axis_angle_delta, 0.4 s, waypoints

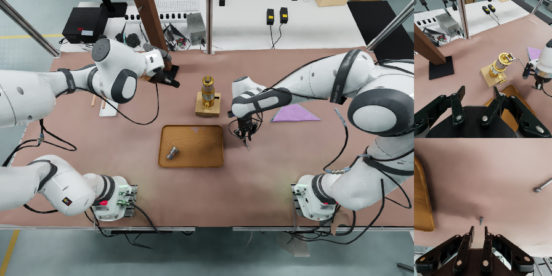R 263 -203 55, -53 -23 -82, 40 -92 0, 29. L 468 189 300, 36 -36 -86, -55 -82 12, 75. Camera -53 17 935, 35 1 -94, -1 -100 -1

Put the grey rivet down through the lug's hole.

right position: 0.0 0.0 0.0; rotation: 0.61 0.69 0.39 0.1; gripper: 2.8
left position: -1.7 2.7 -4.2; rotation: -0.24 0.80 0.56 27.4; gripper: 7.5
